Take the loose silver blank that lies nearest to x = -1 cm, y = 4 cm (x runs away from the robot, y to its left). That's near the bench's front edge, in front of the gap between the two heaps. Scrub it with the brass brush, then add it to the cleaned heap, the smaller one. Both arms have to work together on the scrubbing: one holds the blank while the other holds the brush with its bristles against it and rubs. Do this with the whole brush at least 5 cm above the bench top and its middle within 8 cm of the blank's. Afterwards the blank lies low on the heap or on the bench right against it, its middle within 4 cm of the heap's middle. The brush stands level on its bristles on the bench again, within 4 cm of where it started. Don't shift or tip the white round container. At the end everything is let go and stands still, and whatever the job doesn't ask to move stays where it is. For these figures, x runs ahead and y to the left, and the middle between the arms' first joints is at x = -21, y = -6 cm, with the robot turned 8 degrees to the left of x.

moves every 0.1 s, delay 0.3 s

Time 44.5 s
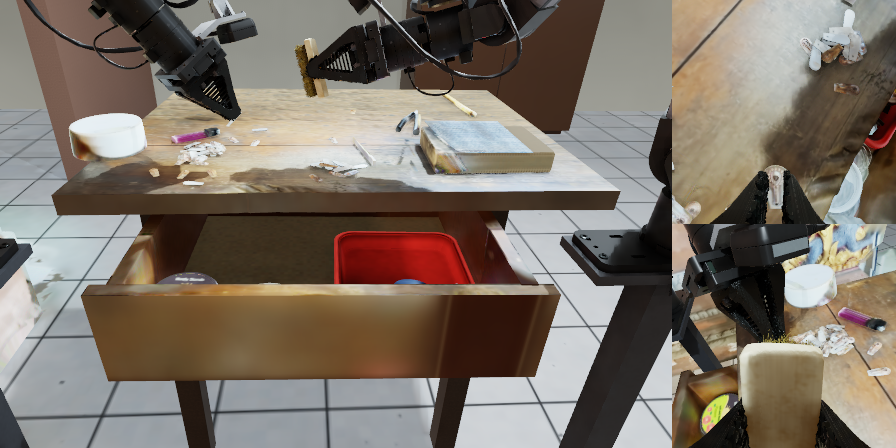C530 R491532410404528507513522597031 L466548410558579520555480419010

R489503497510487507490 L524454509523518468500
R492503497508489505490 L521457507519514474500
R493503497508489505490 L519463506519514475500
R493505496508489505490 L518468505519515475500
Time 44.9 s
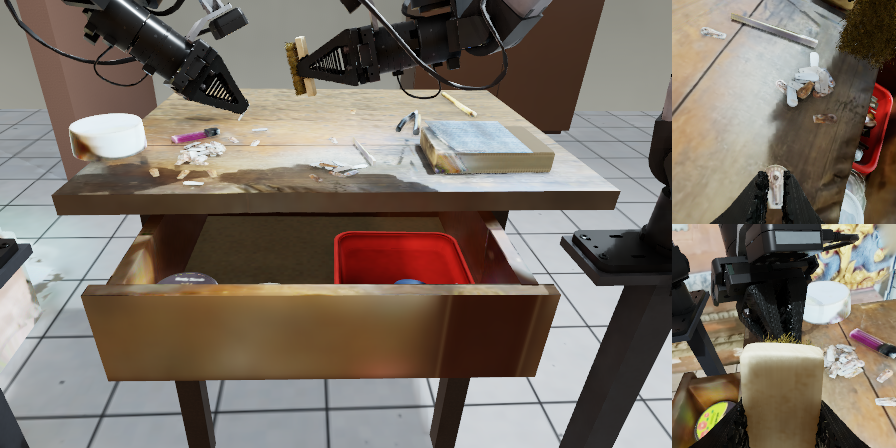C530 R488531410402522500503515599031 L470545412577561519539479410010

R493509497507490504490 L515472504519516473500
R494510496506490504490 L514471503520517472500
R496509497504492503490 L512467502520516474500
R498509497503494502490 L511464501520514476500
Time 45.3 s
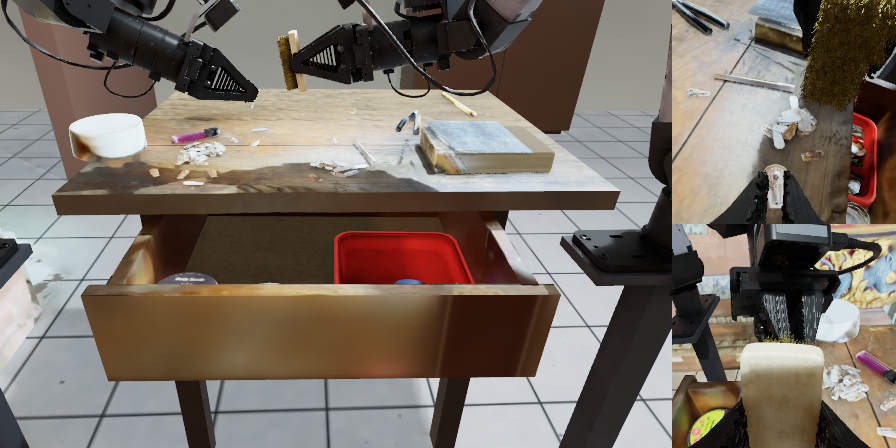C530 R486530410402517495496508600031 L473542413588545517527483405010

R499509498502496501490 L508464500516511481500
R500510498502496500490 L506468499513508486500
R500512498501496500490 L503473499509505490500
R500512498501497499490 L502478499506504493500
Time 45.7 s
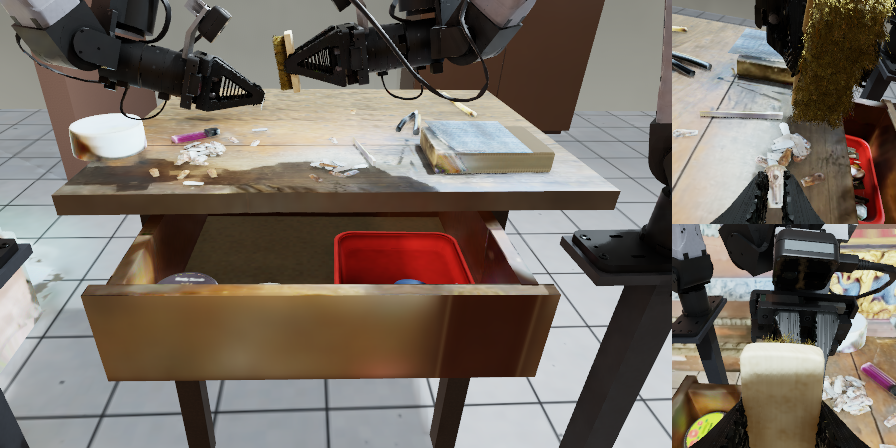C530 R484530410401514490491504599031 L476542414596525510512490401010

R500511499 L501483500504503495500
R501506499 L501485500503502495500
R501503500 L501486501503501496500
R501502500 L501489501502501497500
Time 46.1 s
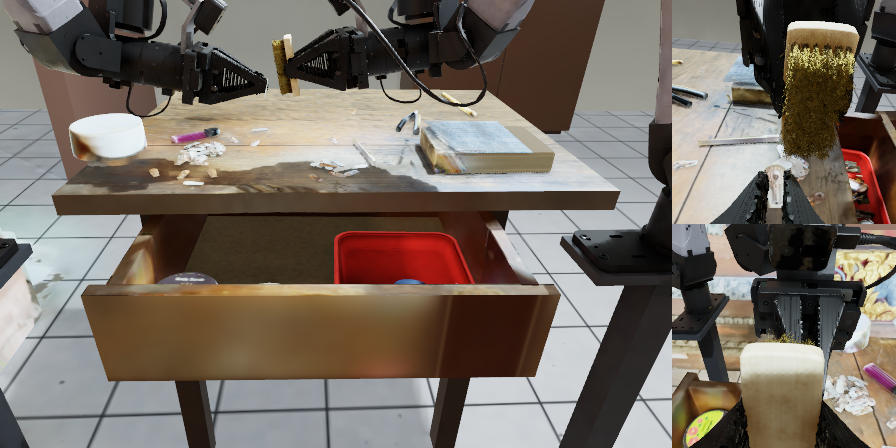C530 R484531410402514488489503599031 L476538413598518507508496400010

L501492501
L500494502
L501495502
L501495502
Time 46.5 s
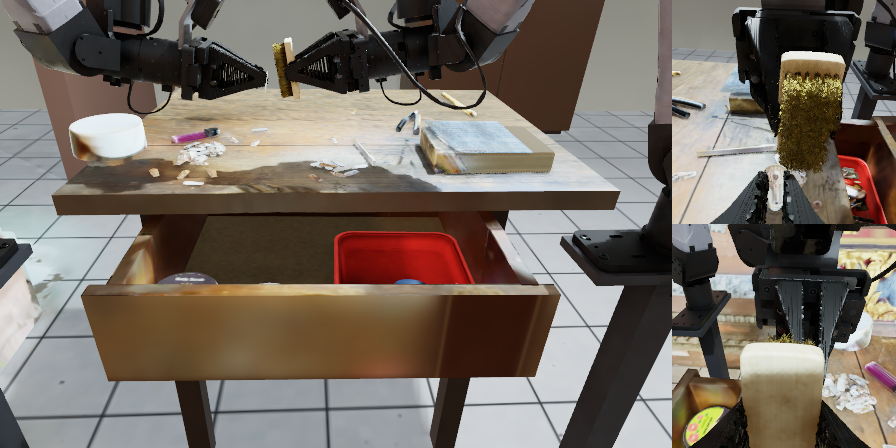C530 R484532409402514487488502599031 L477536413599515506506497400010

L501495502
L501495502
L501495502
L501496501
L500497501
hold
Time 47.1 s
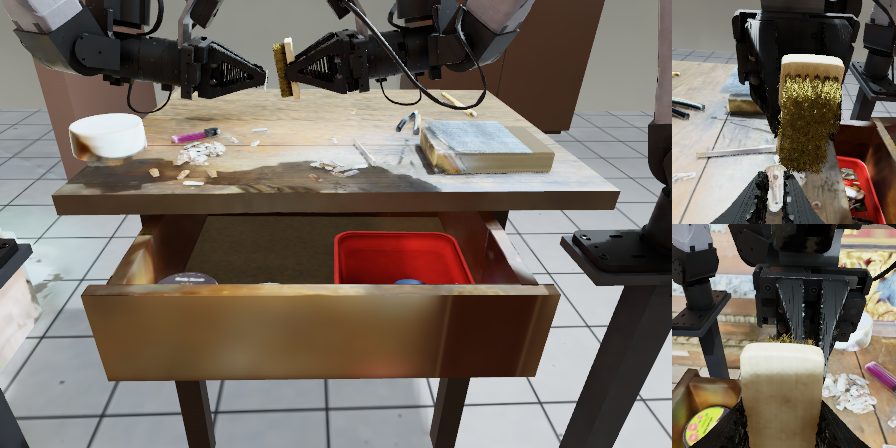C530 R484532409402514487488502599031 L476535413599515505506497400010

hold
hold
hold
hold
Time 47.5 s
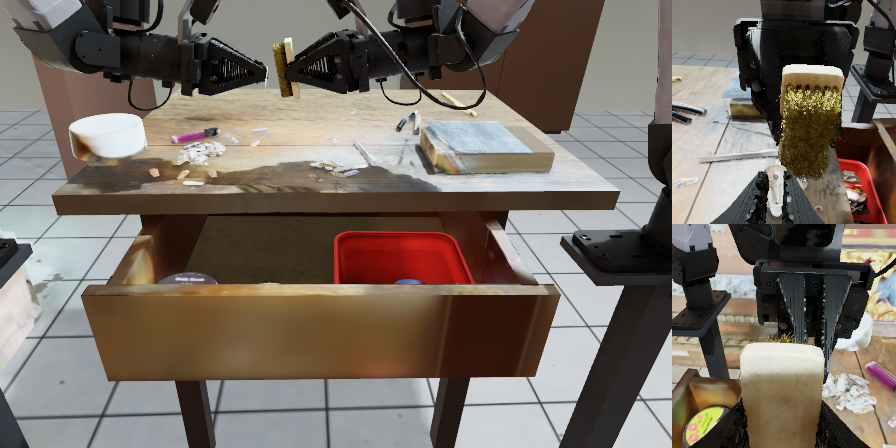C530 R484532409402514487488502599031 L477534413599514506506498400010

R498500502
R496498503
R496498503
R494495505
R492494506
R493495506
R493498505
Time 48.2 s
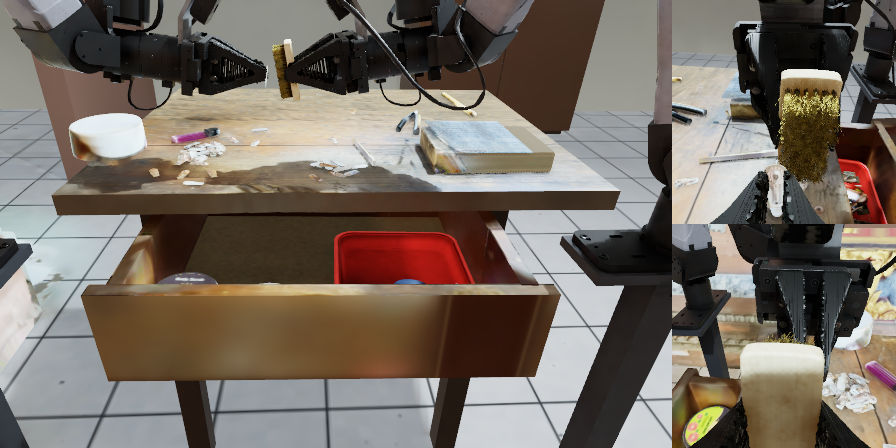C530 R484532410402514487488502599031 L477534414599514506506498400010

R494501505
R493502506
R493501506
R493501506
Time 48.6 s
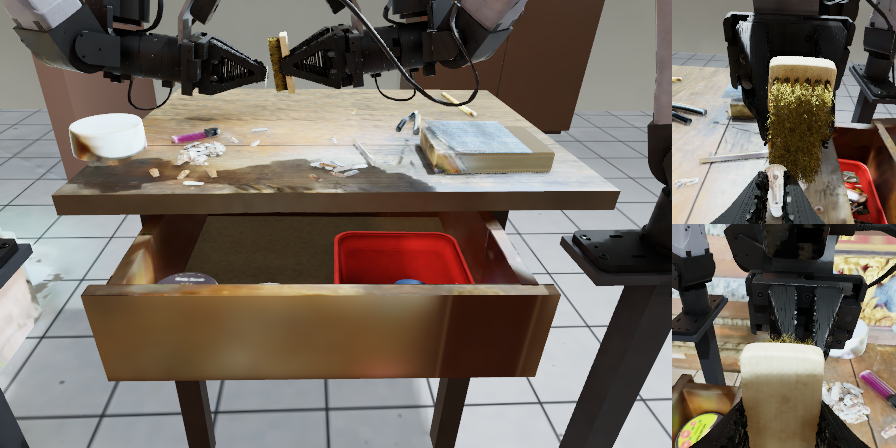C530 R482530411402513488488501599031 L477534414599514506506498400010

R493500505
R493501505
R493501506
R493500506
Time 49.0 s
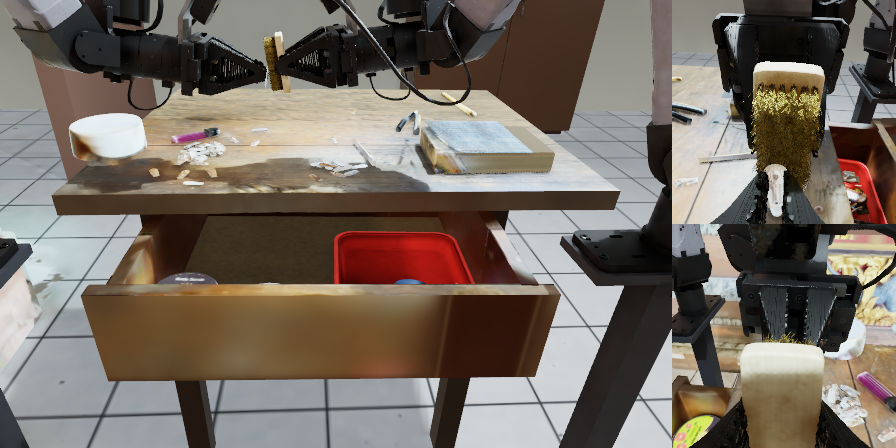C530 R480531413402513488488501599031 L477534414599514506506498400010

R500500500500500500490 L502499498
R500500500 L502499498
L503499497
L503499497
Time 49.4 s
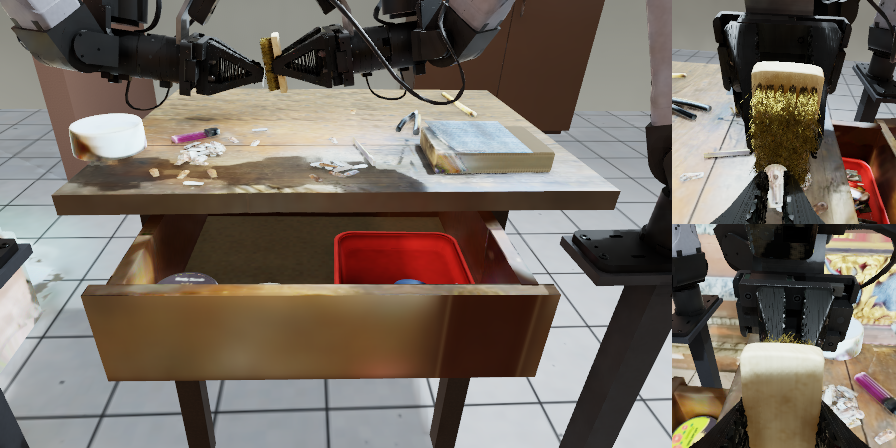C530 R479531414402513488488501599031 L476535415599514507507497400010

R499495500502500502490 L502499498
R498490500504500504490 L502499498
R498485501506500507490 L502499498
R497480501508500509490 L502499498
R498487500505500506490 L502500498
R497496499501500501490 L502501498
R497510497496500495490
R499520496492500491490
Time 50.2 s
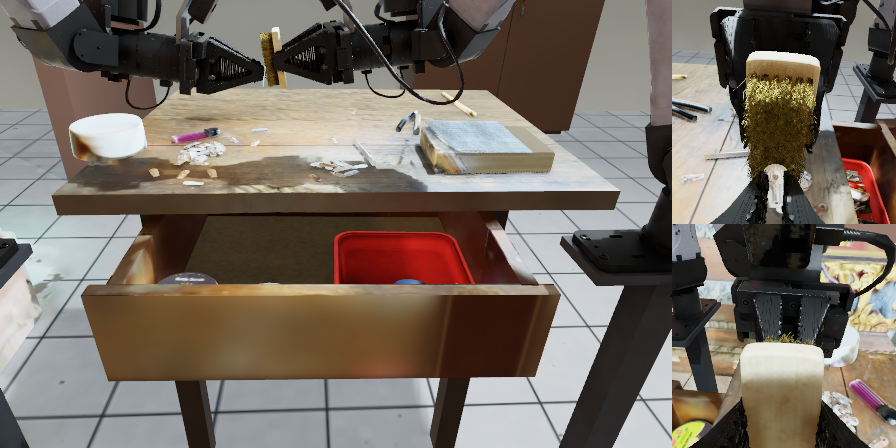C530 R479530414401511488488499599031 L476534415599514507507498400010

R500525496490501489490
R501528496488501487490
R500519497492501491490
R497510498496501495490
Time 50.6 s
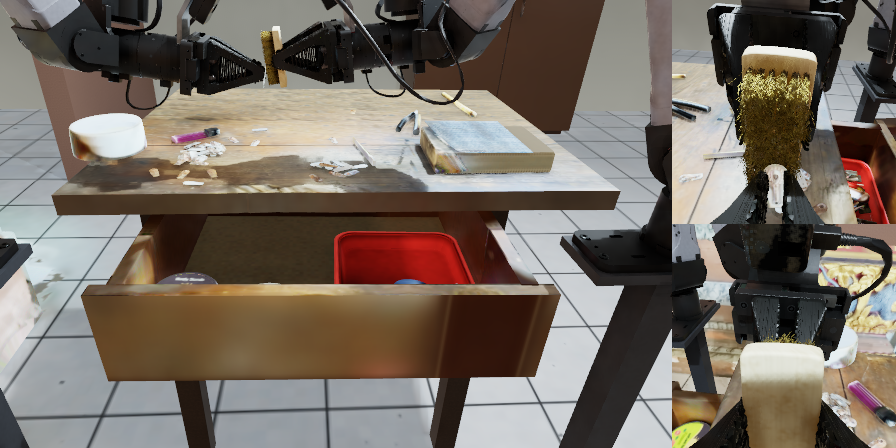C530 R480530415401511488488499599031 L476535414599515507507497400010

R495496500502501502490 L500498501
R493485501506501506490 L500498501
R493480501508501509490 L500498501
R493476501510500510490
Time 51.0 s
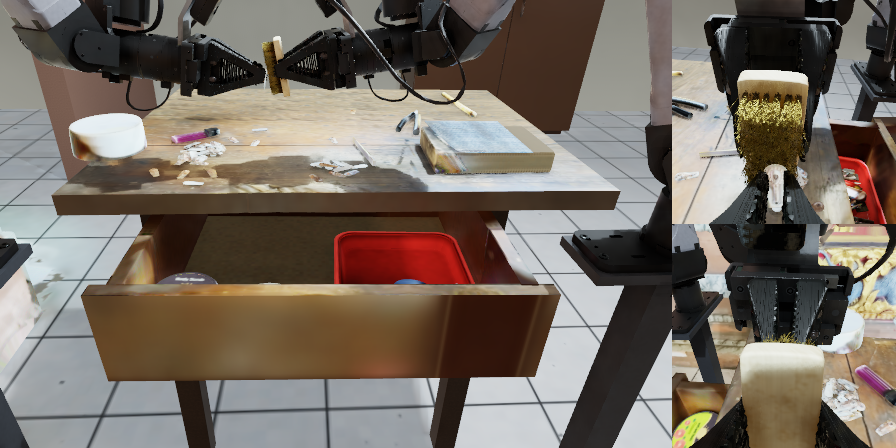C530 R480532414402515487488503599031 L476535414599515506507497400010

R494484500507500507490
R496491499503500503490 L500503499
R498503497498501498490 L500504499
R499513496494501493490 L500505499
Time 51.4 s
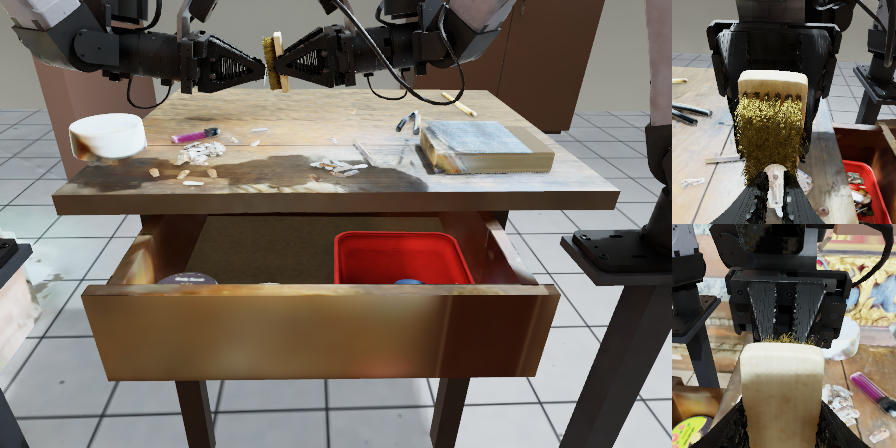C530 R480531415402512488488500599031 L476534414599513507507499400010

R501518495492501491490 L500505499
R502523494490501489490 L500504499
R500515495493501492490 L500503499
R499506497497501496490 L499503499
R497493499502501502490 L499502500
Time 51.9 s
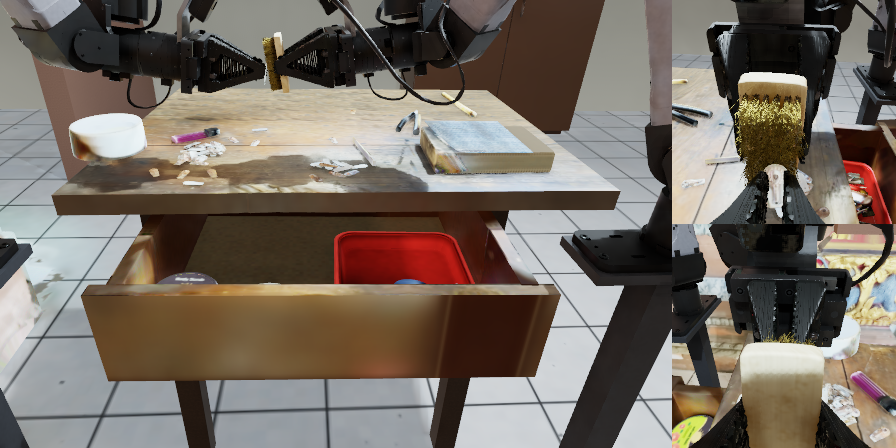C530 R480532415402514488488502599031 L476534414599513507507499400010

R495482500507501507490 L499502500
R494477500509501509490 L499502500
R494473500511500511490 L499502500
R493483499506501507490 L499502500
R494493498502501502490 L499502500
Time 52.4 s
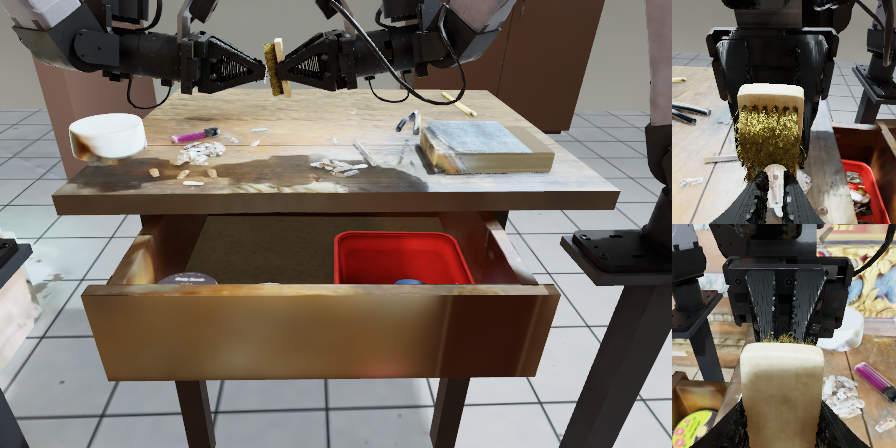C530 R480532415402514487488503599031 L476534414599514507507499400010

R497507496497501496490 L499502501
R498516495493501492490 L499502500
R497517495492500491490 L499502500
R498521494491501490490 L499502500
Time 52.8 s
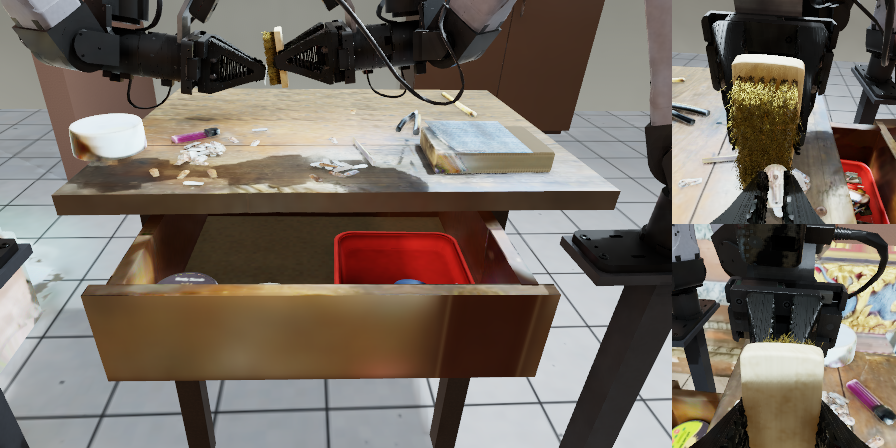C530 R480529415401511488488498599031 L476534414599514507507499400010

R497522494491501489490
R495513496495501494490
R494504497498501497490
R493496498501501501490
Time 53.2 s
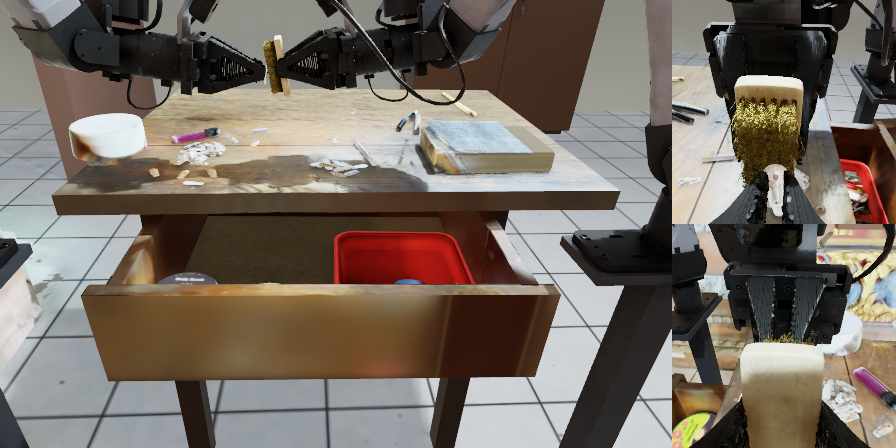C530 R480532415402515487488503599031 L476534414599514506507498400011

R492491499503501503490
R492491499503500503490
R492491499503500503490
R492492499503501503490
R492492499503501503490
R500500500500500500490
R500500500
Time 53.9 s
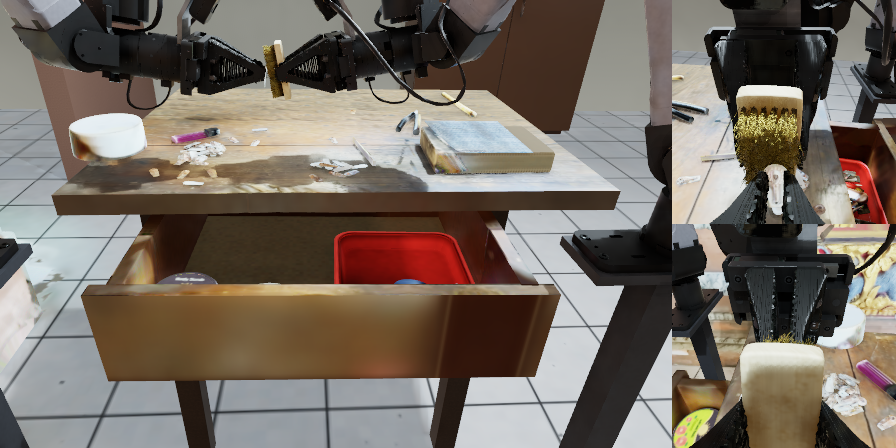C530 R480533415402516487488504599031 L476534414599514506507498400011

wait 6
R502500500 L495500500
R504500501 L491500500
R508501500498503498490 L481501499
R512502500495506497490 L473502497
R513505498490512493490 L467501497500499501500
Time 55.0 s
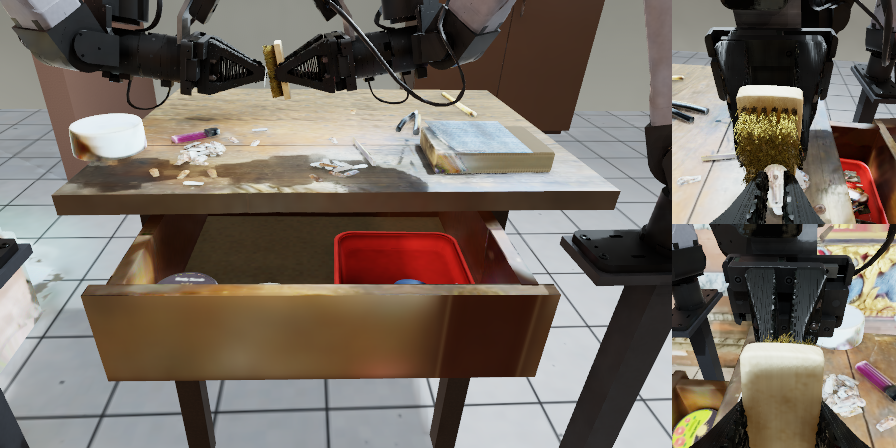C530 R480533415402516487488504599031 L476534414599514506507498400011

R514507495486517490490 L467497495501500502500
R509505492483520489490 L468496493501500504500
R506506492482521488490 L468500492498500506500
R505512495480523487490 L467507490495500508500
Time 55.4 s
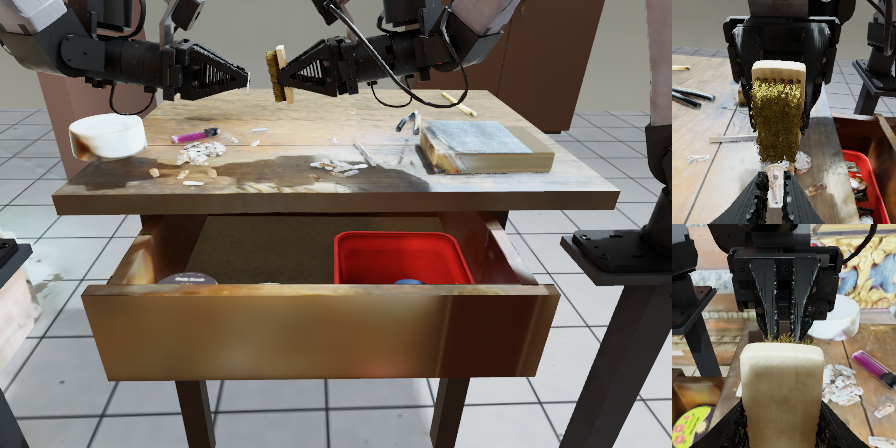C530 R481535415402518492493508599031 L469536415599514508508497400011

R506517498479525485490 L466511488493500509500
R507518499478526485490 L466513487492500510500
R508517500479526485490 L466512486492500510500
R507513502480526486490 L467510486492500509500
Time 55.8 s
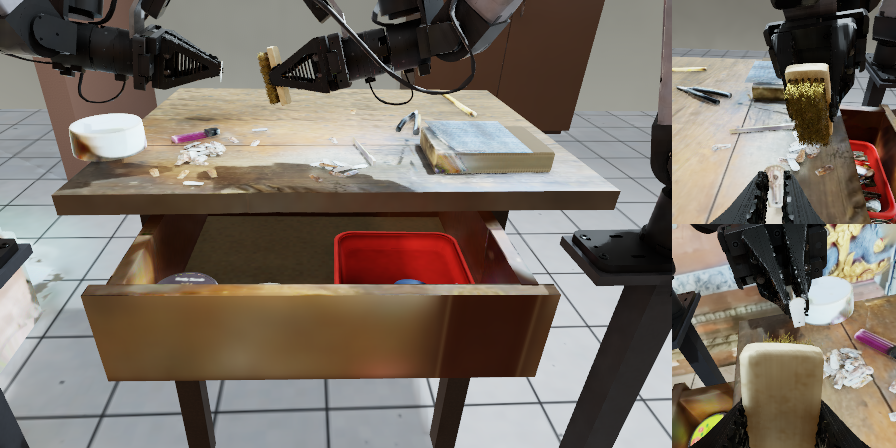C530 R479535411404526504510521597031 L460534416598517511510502401011

R505507504481526487490 L468506487493500508500
R503502505482526488490 L469503488493501508500
R503501504482526489490 L469502487494501507500
R505504503482526488490 L469501485493501507500
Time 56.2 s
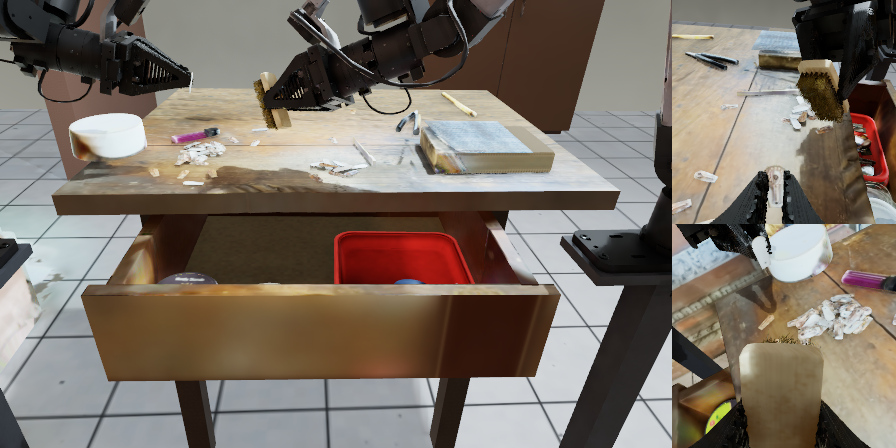C530 R478543408411543516533535587031 L450537415596527513514499401010

R507509502482526487490 L469501482493501507500
R508514502481526486490 L469499482493501506500
R509521502481526484490 L469499482493501506500
R511529501480526482490 L474500482492500506500
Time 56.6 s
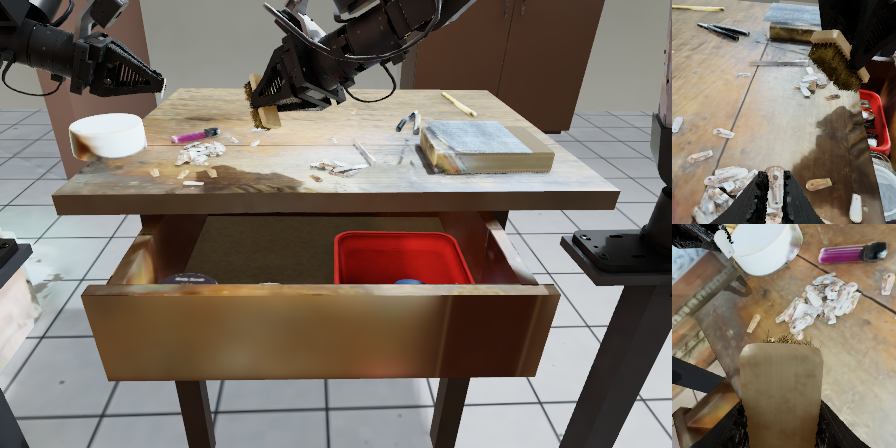C530 R475542407420554526553544572031 L440540415592535515517498401010

R513531500480526481490 L478501481491500507500
R515530499480526481490 L485503482490500507500
R516528499481526482490 L488502484490499507500
R517527498481525482490 L492501486490499508500
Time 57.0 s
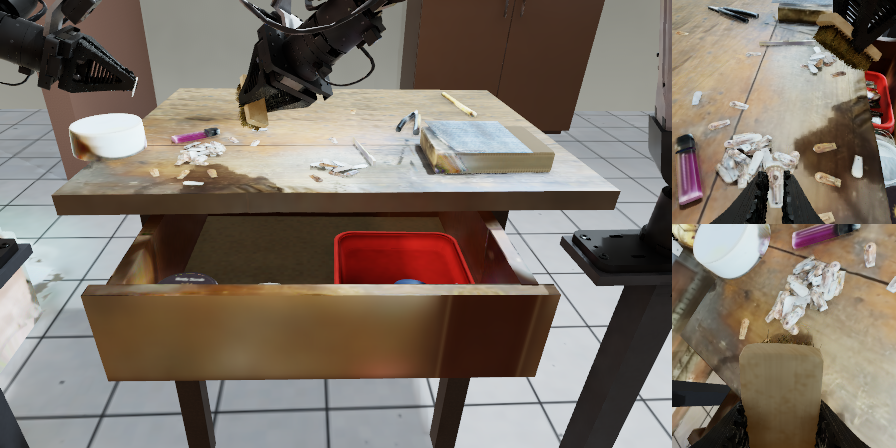C530 R472542407430564531568548555031 L431539415590540517518501402010

R519527497481525481490 L494500487490498508500
R520528497481525480490 L496498489490497508500
R521527496481525480490 L497496488491497508500
R523528495481525479490 L498494489491496508500
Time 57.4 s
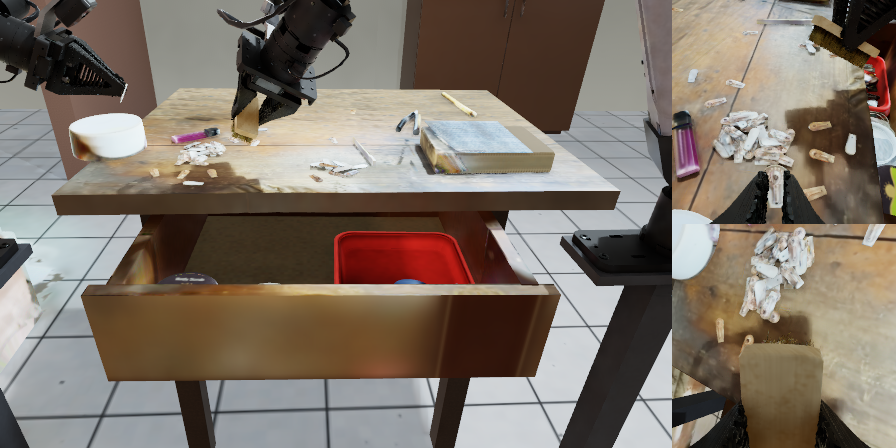C530 R469547406446578531584547528031 L428541414587547516519499402010

R525528494480524479490 L499493488491496508500
R527528493480524479490 L499494488490496507500
R528528491479524478490 L498495488490496508500
R529527490478523478490 L498495488490496508500
